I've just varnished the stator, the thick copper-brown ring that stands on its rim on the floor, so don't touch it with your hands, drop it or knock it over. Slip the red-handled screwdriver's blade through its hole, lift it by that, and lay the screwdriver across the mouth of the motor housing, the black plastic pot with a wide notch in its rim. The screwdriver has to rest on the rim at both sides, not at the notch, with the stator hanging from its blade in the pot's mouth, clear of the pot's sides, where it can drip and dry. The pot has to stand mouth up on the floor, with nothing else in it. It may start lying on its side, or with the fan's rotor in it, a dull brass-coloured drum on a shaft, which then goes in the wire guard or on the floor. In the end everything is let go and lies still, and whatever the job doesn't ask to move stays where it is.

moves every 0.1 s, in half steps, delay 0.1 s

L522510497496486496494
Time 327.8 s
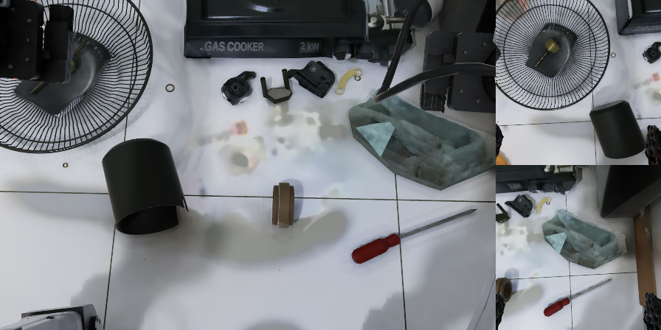C568 R558632328506588547600498491094 L445630337504588548600501491094

L542520494492474492494
L574534490487468491491
L587538487487466491494
L589546479488462495491
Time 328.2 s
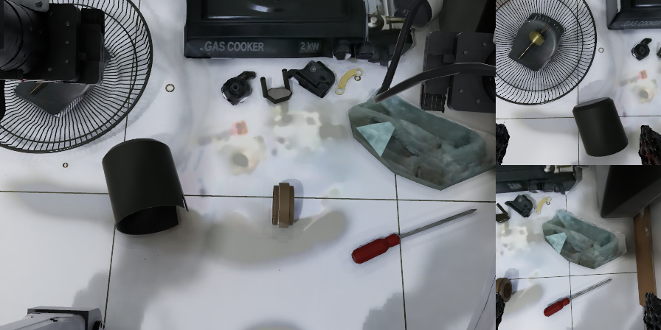C568 R558632328506588547600498491094 L458635336505591542600497496083

L585552476490458499494
L576562468492456506491
L570568464497456510494
L556574459503456518491
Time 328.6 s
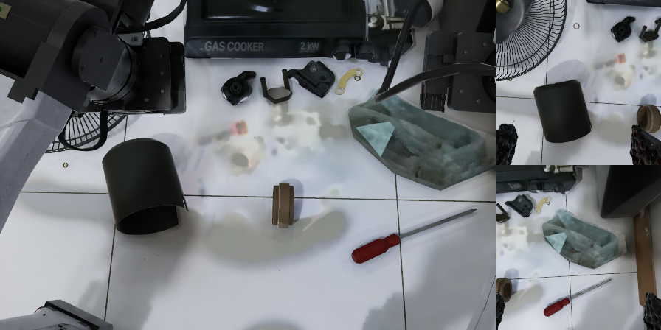C568 R558632328506588547600498491094 L473643330500594535600498504073

L546578454507454522494
L525584447518456529491
L511588443526460535494
L481594439536470542491
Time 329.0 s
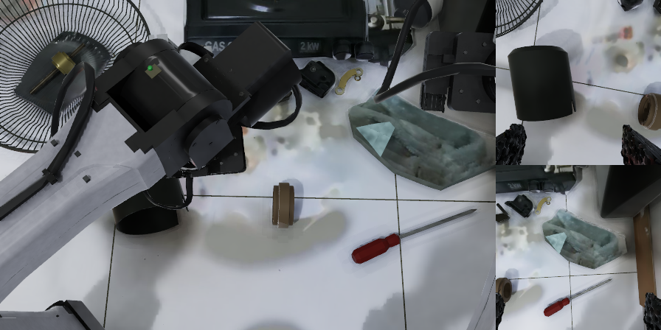C568 R558632328506588547600498491094 L484660316481592534598514516061

L461592442544480546494
L436576455550488545491
L427556474554494543494
L419538488554500537500
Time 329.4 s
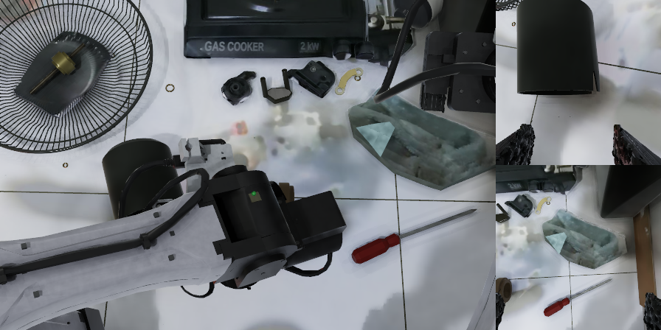C568 R558632328506588547600498491094 L480675305462581546593532520051

L418528496552506537500
L426516500544510534500
L436506503536514532500
L458492508527510523500
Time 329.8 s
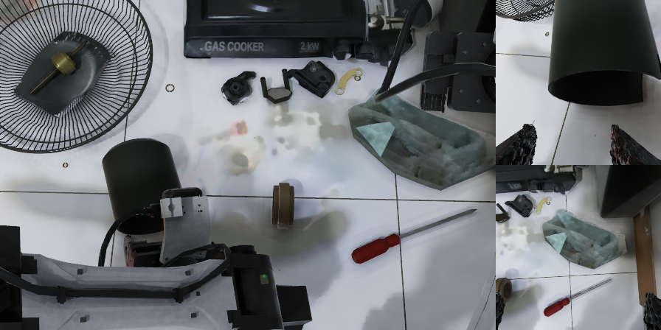C568 R558632328506588547600498491094 L467684301451561563586546523050

L475484511519506515500
L487478513514502509500
L487478511511504511500
L486478509511504513500
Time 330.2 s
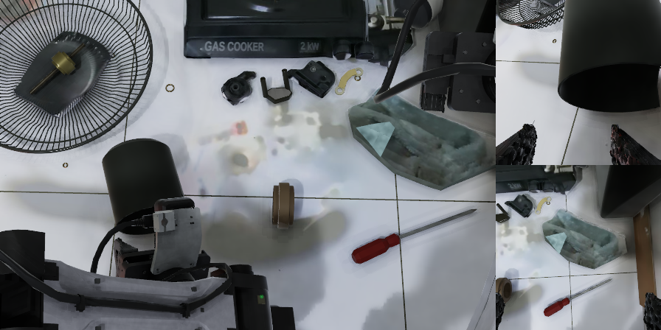C568 R558632328506588547600498491094 L466685301451557566586545525050

L484478509509504514500
L484480507507504514500
L482482503503502514500
L484484501501502512500
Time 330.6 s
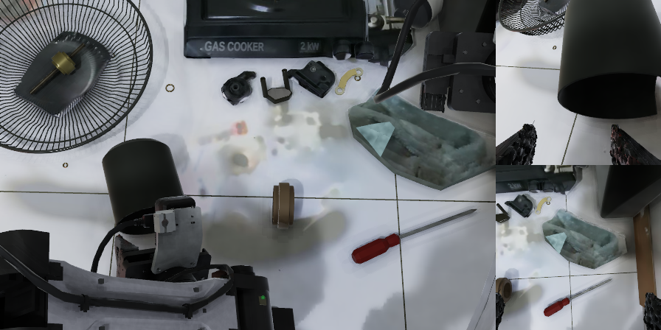C568 R558632328506588547600498491094 L466683302451554569585545525050

L486488499501500510500
L490494499500500506500
L494498498
hold
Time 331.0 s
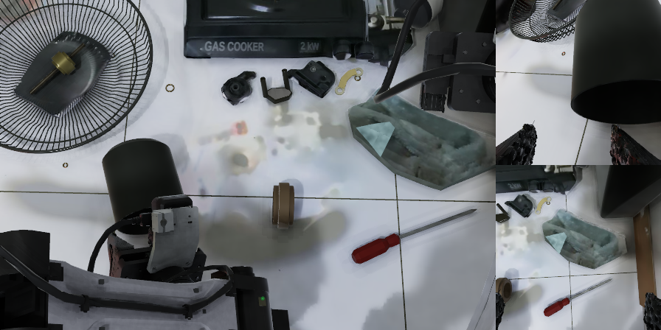C568 R558632328506588547600498491094 L464682302449551569583549525050

hold
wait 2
L497510514496504500500
L493520528494506502500
L490526537494506498500
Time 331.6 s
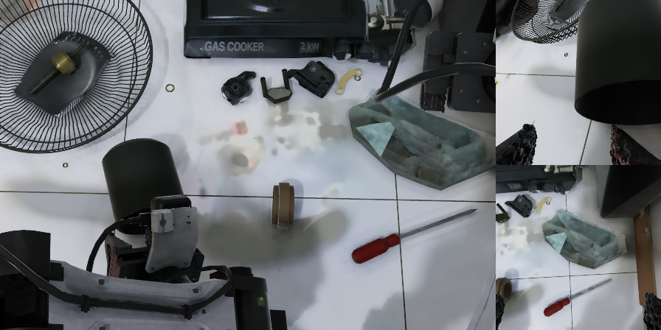C568 R558632328506588547600498491094 L462682303447550569582552524050

L496530538496506494500
L502530538497508490500
L506528538500510492500
L506526536503506490500
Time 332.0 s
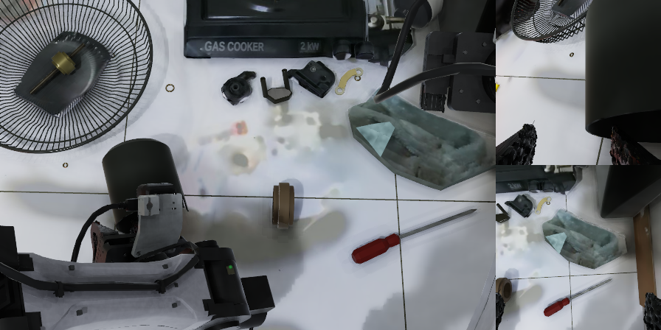C568 R558632328506588547600498491094 L457686308446552566581554523050

L504524536505504488500
L510516530505502488500
L517508523505504488500
L525504519507506488460
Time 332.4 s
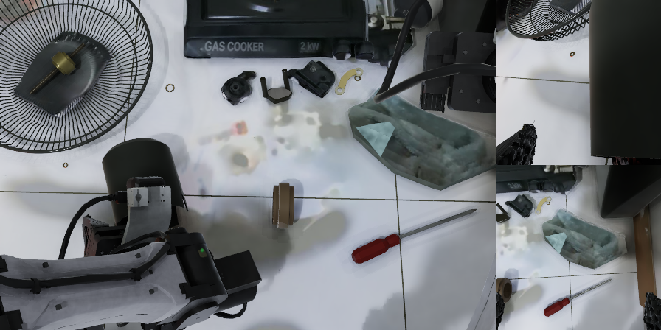C568 R558632328506588547600498491094 L455689310446553566581554523050

L523502515507504488460
L521502515507502488469
L519502513505502490488
L516504509503500490494
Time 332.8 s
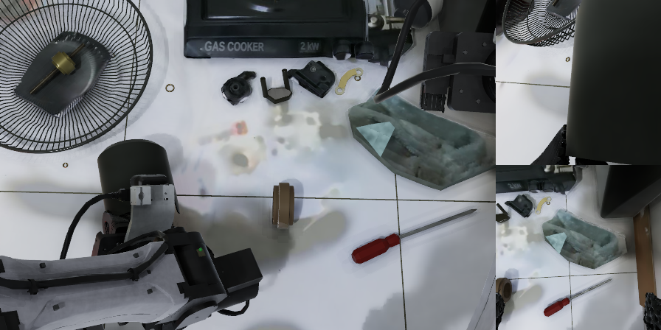C568 R558632328506588547600498491094 L456688311448552568582553523006

L512510505499500490495
L512510503499498490495
L510510501500498492495
L508508498498498494495
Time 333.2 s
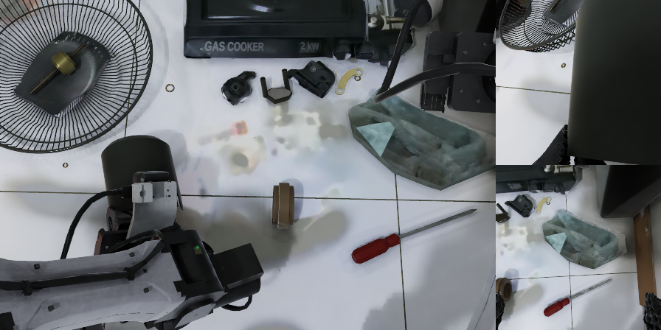C568 R558632328506588547600498491094 L457688312449551569583551523005

L506508496
L504508496
L504508496
L504508496
L504506496
L504506498
L504506498
L504506498
L504506498
L504506498
L504506498
L504506498
L504506498
L502490494494498496495
L499474488490496495495
L499468482479484485495
L493460478473474479495
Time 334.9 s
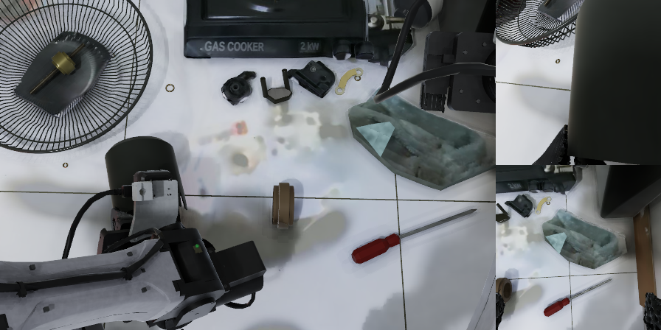C568 R558632328506588547600498491094 L459688311452559565586545523005

L485454479467462474495
L481450475460456472495
L483450473456456470495
L486452469454456468495
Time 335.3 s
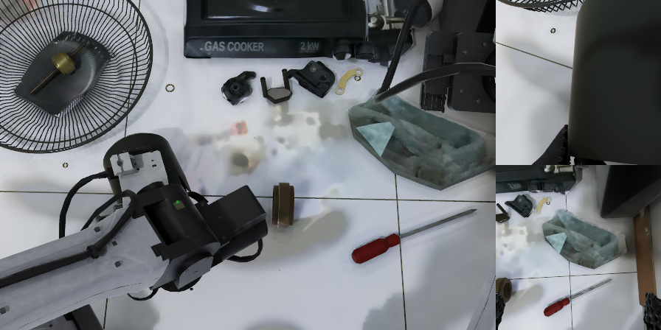C568 R558632328506588547600498491094 L461684310456580541587528539005

L490456464452458466495
L494460462450458465495
L500466464448460463495
L504470466448460461495
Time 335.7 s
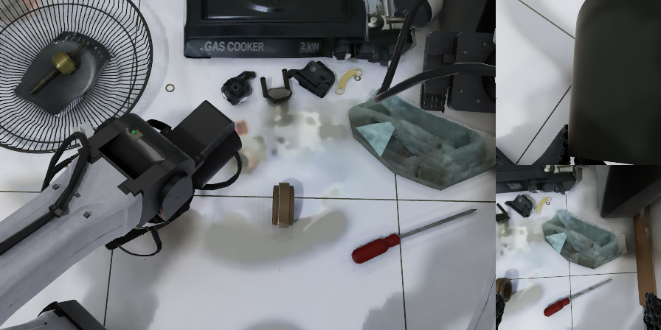C568 R558632328506588547600498491094 L462680309471595513580516558005

L510472469450460455495
L515472473453460450495
L517476477457460448495
L519478481461460446495
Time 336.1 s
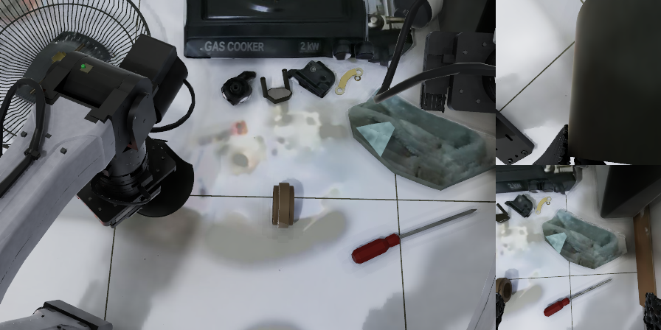C568 R558632328506588547600498491094 L464679310494599492568510573005

L519480483465464450495
L519478487469466452495
L519480489474470453495
L518480491478470455495
